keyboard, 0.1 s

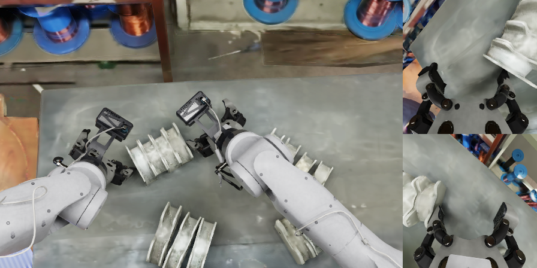R 14 1058 398, -40 69 60, 73 -15 67, 119. L -203 1053 325, 7 81 58, 85 25 -46, 121. Camera 1081, 0 94 33, 100 0 0

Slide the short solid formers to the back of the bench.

R> r1 w9 L> a1 w14 i1 e1
